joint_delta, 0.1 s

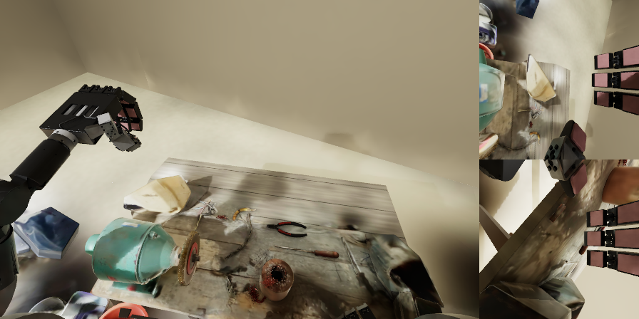R joints 83 -58 -151 -63 35 -81 -40, 207 -300 49, 40 82 -42, 91 -29 29, 51, tips -26 91 162, -27 142 169, -35 165 146, -31 185 120. L joints 43 68 100 120 -15 -67 162, 603 298 439, 43 -84 -33, -82 -51 25, 65, tips -25 -97 159, -18 -165 176, -26 -185 150, -24 -204 122. Torso joints 125. Base. Camera 109 1 843, 71 0 -71, 0 -100 0

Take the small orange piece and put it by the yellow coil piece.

R531512489533461481519499t500500501m500500500r500500500 L500500500500500500500499t500500500i500500500m500500500r500500500 B500500501
